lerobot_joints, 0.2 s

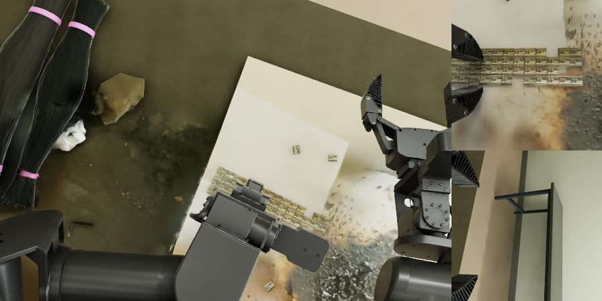R joints -2 -9 4 -90 -10 11 4, 591 -222 156, 95 13 -27, 13 -99 -3, 105. L joints -34 14 -84 -97 -52 68 -72, 341 -14 41, 17 -4 -99, -96 21 -17, 36. Camera 285 9 977, 15 3 -99, 23 -97 0
{"right_j1.pos": -1.5, "right_j2.pos": -8.7, "right_j3.pos": 3.8, "right_j4.pos": -89.6, "right_j5.pos": -9.7, "right_j6.pos": 11.0, "right_j7.pos": 3.9, "right_grip.pos": 100, "left_j1.pos": -34.5, "left_j2.pos": 14.4, "left_j3.pos": -83.7, "left_j4.pos": -96.9, "left_j5.pos": -51.7, "left_j6.pos": 68.1, "left_j7.pos": -71.9, "left_grip.pos": 34}

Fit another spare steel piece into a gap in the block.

{"right_j1.pos": -1.5, "right_j2.pos": -8.7, "right_j3.pos": 3.8, "right_j4.pos": -89.6, "right_j5.pos": -9.7, "right_j6.pos": 11.0, "right_j7.pos": 3.9, "right_grip.pos": 100, "left_j1.pos": -34.7, "left_j2.pos": 14.2, "left_j3.pos": -83.4, "left_j4.pos": -96.5, "left_j5.pos": -51.5, "left_j6.pos": 67.7, "left_j7.pos": -71.8, "left_grip.pos": 34}
